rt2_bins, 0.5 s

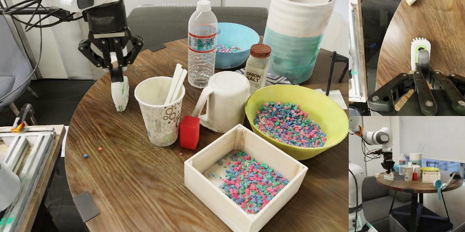R 347 115 62, -1 -1 -100, 100 9 -1, 16. Camera 464 -421 407, 1 75 -66, 100 -4 -3

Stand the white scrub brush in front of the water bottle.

0 128 128 128 128 128 128 255
